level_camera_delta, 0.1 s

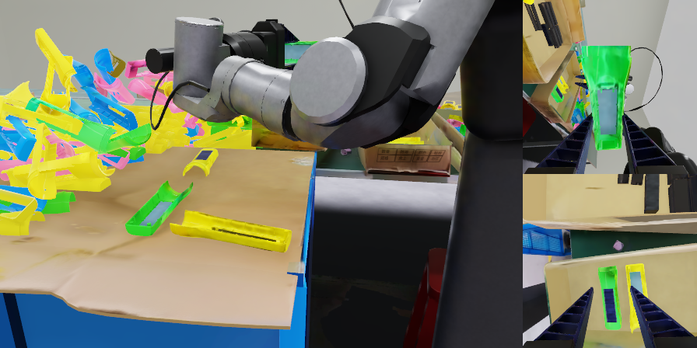R 323 174 1103, -41 91 -7, 22 17 96, 55. L 64 25 820, 51 -5 86, -3 -100 -4, 42. Camera 261, 0 32 95, 100 0 0

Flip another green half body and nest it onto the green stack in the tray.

R414493433463514526501 L500500500500500500483
